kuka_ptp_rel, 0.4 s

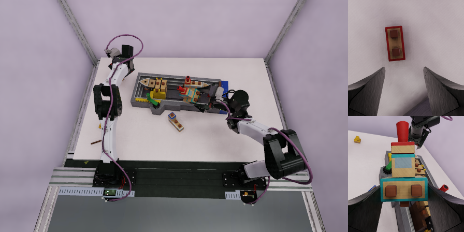R joints 18 81 36 54 -53 -15, 319 -65 232, 31 95 8, 88 -32 36, 63. L joints -4 141 125 -38 -33 -40, 591 346 70, 52 53 -67, 73 -69 3, 61. Camera -168 6 935, 48 2 -88, 2 -100 -2

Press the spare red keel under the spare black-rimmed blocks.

R: PTP_REL {A1 -0.05, A2 -0.22, A3 0.05, A4 0.08, A5 -0.26, A6 0.12}
R: GRIP(22.1)
L: PTP_REL {A1 0.03, A2 1.13, A3 1.50, A4 -0.39, A5 -0.39, A6 -0.54}
L: GRIP(61.6)
